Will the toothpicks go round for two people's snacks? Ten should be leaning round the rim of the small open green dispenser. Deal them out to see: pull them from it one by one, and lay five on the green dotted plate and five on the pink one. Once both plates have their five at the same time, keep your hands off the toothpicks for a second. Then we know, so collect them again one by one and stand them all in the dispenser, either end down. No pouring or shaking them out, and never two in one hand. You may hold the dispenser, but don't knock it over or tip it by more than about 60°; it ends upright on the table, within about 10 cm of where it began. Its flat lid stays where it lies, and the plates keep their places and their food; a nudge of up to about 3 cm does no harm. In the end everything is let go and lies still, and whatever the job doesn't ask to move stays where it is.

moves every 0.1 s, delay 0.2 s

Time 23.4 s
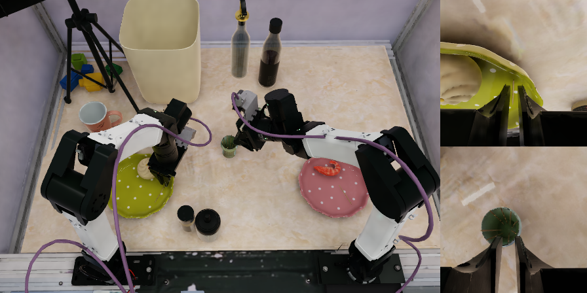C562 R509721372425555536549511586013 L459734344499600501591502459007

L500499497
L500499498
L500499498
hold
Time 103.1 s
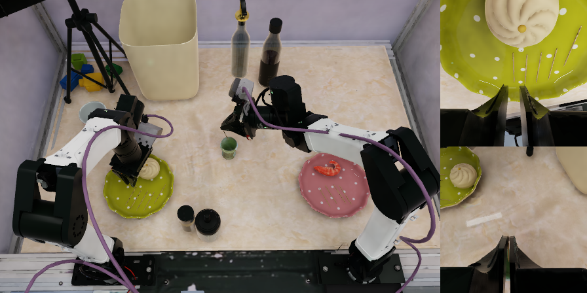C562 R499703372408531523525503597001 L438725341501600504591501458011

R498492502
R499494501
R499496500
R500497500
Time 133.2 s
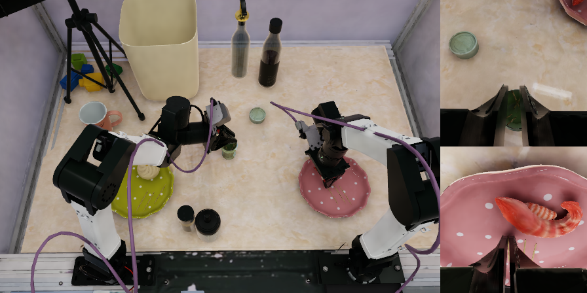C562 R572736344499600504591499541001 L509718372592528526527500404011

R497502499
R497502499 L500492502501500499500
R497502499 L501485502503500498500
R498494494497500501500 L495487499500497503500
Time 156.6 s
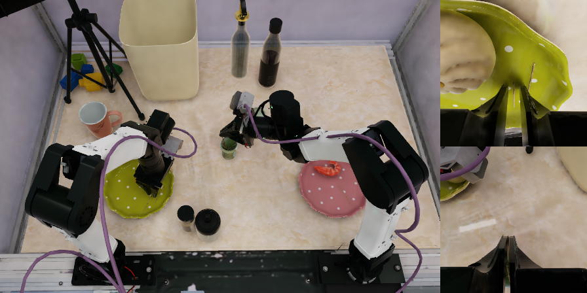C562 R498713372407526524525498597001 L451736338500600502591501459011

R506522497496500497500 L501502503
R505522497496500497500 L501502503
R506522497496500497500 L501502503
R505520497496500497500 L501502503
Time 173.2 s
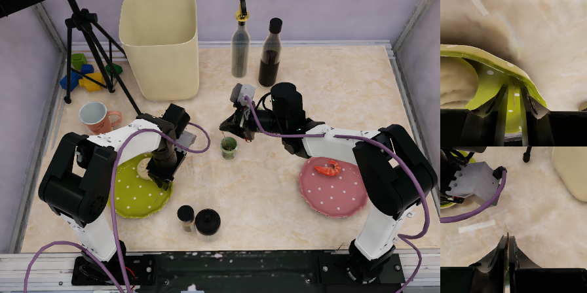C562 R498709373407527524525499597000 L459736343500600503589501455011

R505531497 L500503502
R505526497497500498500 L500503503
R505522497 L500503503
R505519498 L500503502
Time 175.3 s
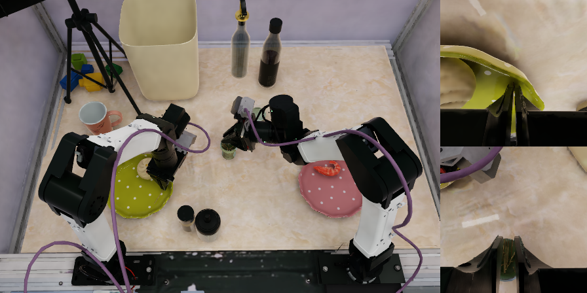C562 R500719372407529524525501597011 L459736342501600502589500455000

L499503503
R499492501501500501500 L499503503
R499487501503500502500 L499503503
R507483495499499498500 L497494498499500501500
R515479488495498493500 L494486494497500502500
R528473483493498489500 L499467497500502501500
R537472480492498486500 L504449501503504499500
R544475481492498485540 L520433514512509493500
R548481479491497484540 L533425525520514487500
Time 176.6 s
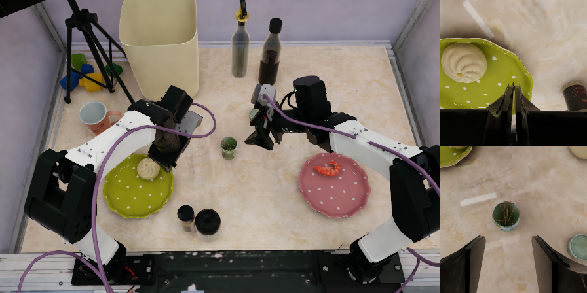C562 R519703367415546523526499597051 L467716349511597520583502444000

R512489492497499496500 L577433536536533463500
R506492495498499499500 L579433535537535460500
R502493496 L577439531535535458500
R501492497 L573445526533535458500
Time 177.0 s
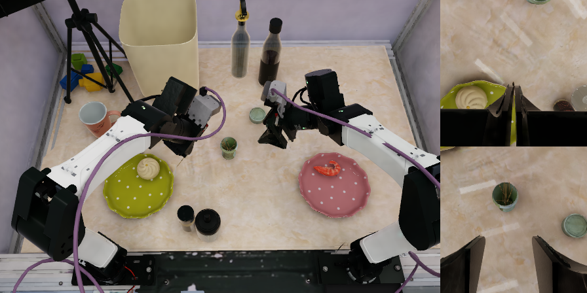C562 R525701366417551522526500597051 L483703359543582539567500426000

R500492497 L565453523529533460500
R500492497 L559457523527531461500
R500492497 L550472521522526467500
R500492497 L542486516517523471500
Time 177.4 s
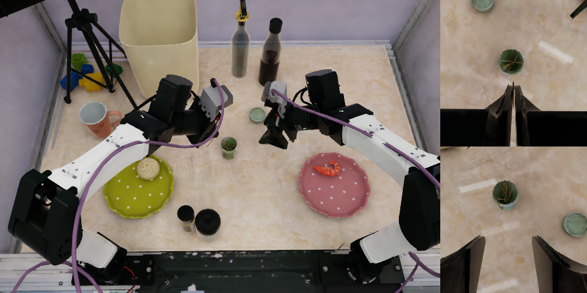C562 R525701366417552522526500597051 L500697366576553538546498411000

R500492497 L531495509512517479500
R500493498 L521498506507513485500
R500496498 L514489502506509489500
L511482501506507492500
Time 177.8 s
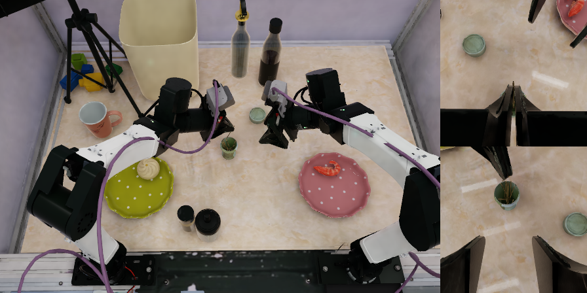C562 R525699366417551522525500597051 L508704371588537530533497406000

L509480498505506493500
L508481498504505494500
L507482497504505495500
L506483497504504495500
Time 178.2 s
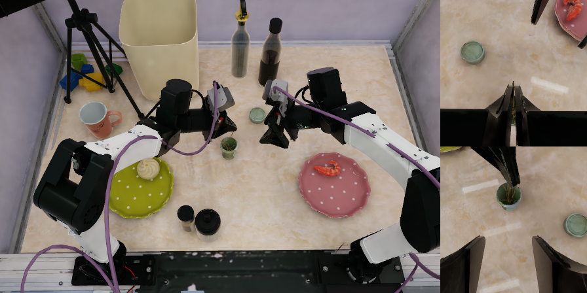C562 R525699365417551521525501597051 L509704371590534529531498405000

L506485498503504496500
L504487499503503497500
L503489499502502498500
L502491501
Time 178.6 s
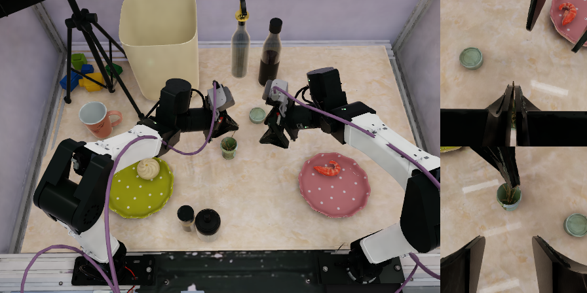C562 R525699365417551521525501597051 L510702371591531526528498404000

L501491502
L501492502
L501493502
L500495501
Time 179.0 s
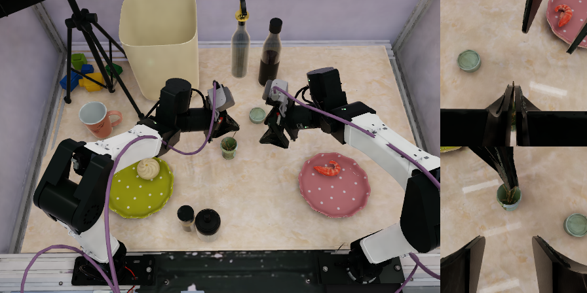C562 R525699365417551521525501597051 L510702371592530525527499404000

L499496501
L499497501
hold
hold
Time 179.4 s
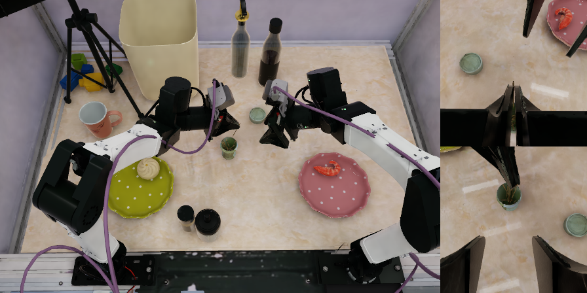C562 R525699365417551521525501597051 L510700371592529525527500404000

L500503500
L499502500
L499503500
L499503501
L500502500
L500502500
L500502500
L499505502501499499500
L500508504503499498500
L499519504503499498500
L499532502
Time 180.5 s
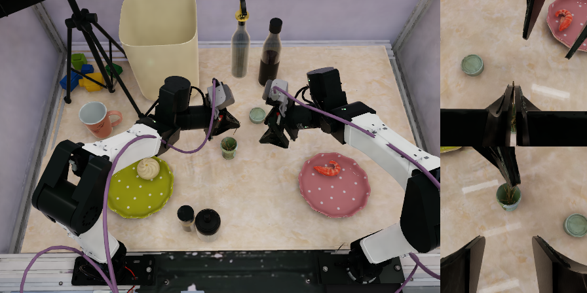C562 R525699365417551521525501597051 L511699371592528526527501404000

L497546499
L496553498497499502500
L495548498497499502500
L495540498
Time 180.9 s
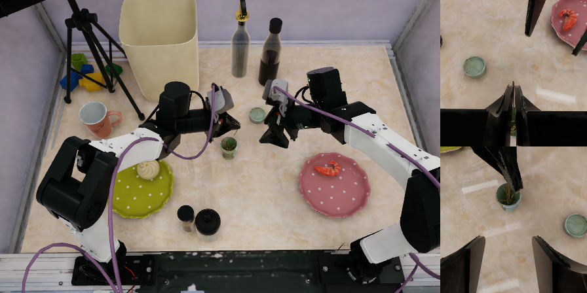C562 R525699365417551521525501597051 L511706371593526526527502404000

L495532498498499501500
L494529497497499501500
L495523497497500501500
L495520497497500501500
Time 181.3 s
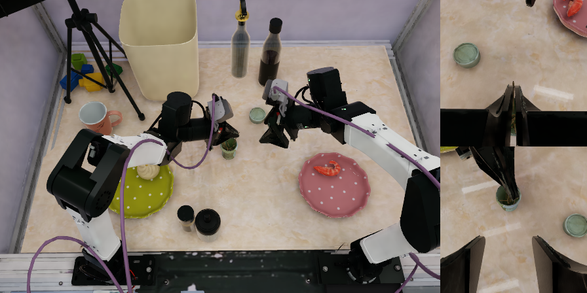C562 R525699365417551521525501597051 L510713371592527527527501404000

L496518496497500502500
L497517495497500502500
L497518494497500502500
L497516495497500501500
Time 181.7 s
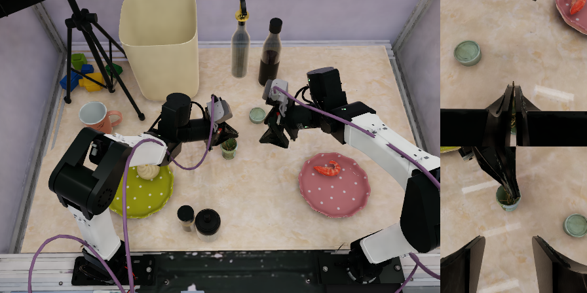C562 R525699365417551521525501597051 L510714372592527527528501404000

L498512496
L499504499
L500498501
L500496501
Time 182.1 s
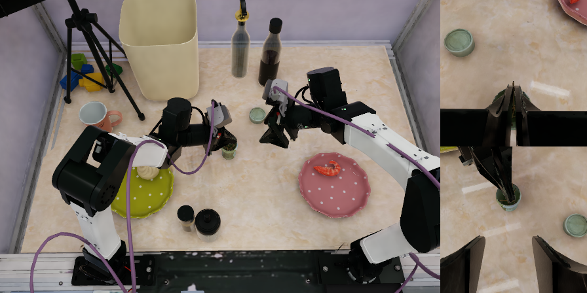C562 R525699365417551521525501597051 L509719370592530526528499404000

L500498500
hold
hold
hold
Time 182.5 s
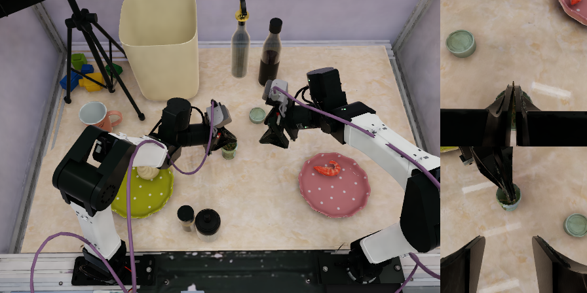C562 R525699365417551521525501597051 L509719370592529527528499404000

L500499500500500500514
L500499500500501500510
L500499500500500500509
hold
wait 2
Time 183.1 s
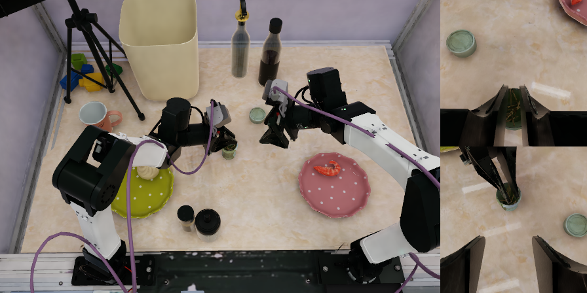C562 R525699365417551521525501597051 L509719371592529527528499404011

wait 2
L501493500502501500500
L501487500503501499500
L493483493499501503500
L485479486494502508500
L473474482493503511500
L464472481494504513500
L457476482495504515540
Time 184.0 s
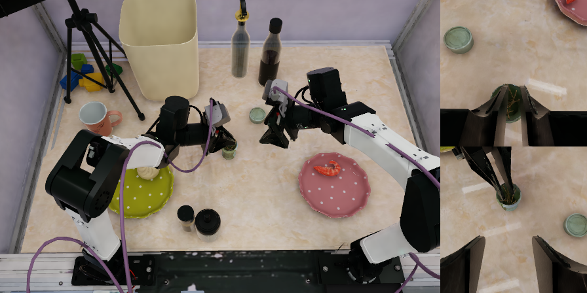C562 R525699365417551521525501597051 L506714368591534525528496404011

L453481479494504516540
L455484480495504515531
L458484482496504514500
L469484489499503510500
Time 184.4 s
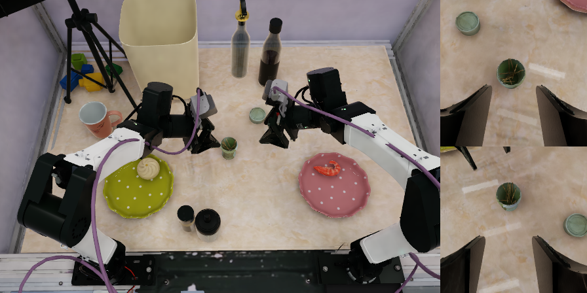C562 R525699365417551521525501597051 L493705365586545525529497404051

L479483495501502506500
L489487496502503503500
L495491497502503502500
L498492498502503501500
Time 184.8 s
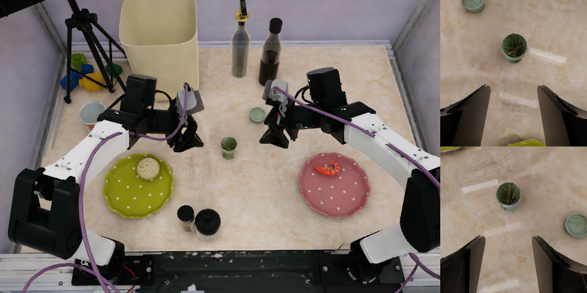C562 R525699365417551521525501597051 L484701364582552524530497405052

L500491499502503500500
L500490500503502500500
L500490501503502500500
L501492501503502500500
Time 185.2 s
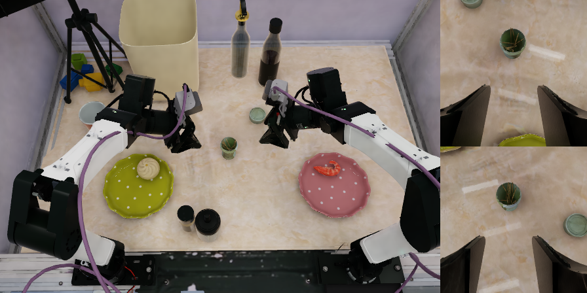C562 R525699365417551521525501597051 L484701363582553523529497404052

L500494500
L500497499
hold
hold
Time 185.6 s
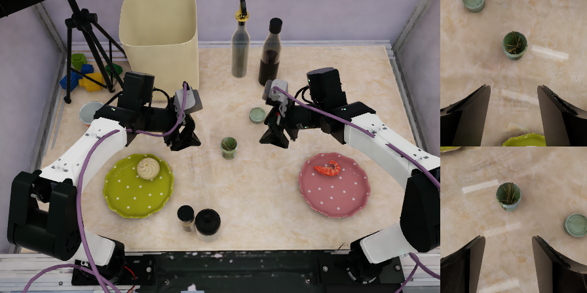C562 R525699365417551521525501597051 L484699364582553523528500404052

hold
hold
hold
hold
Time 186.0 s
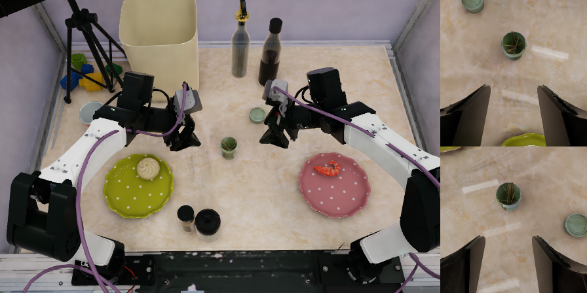C562 R525699365417551521525501597051 L484699363582552523527500404052

hold
hold
hold
hold
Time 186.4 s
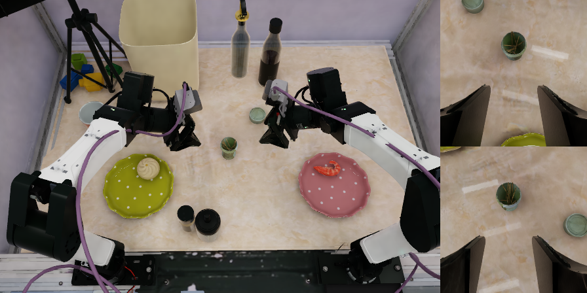C562 R525699365417551521525501597051 L484699363582552523527500404052

hold
hold
hold
hold
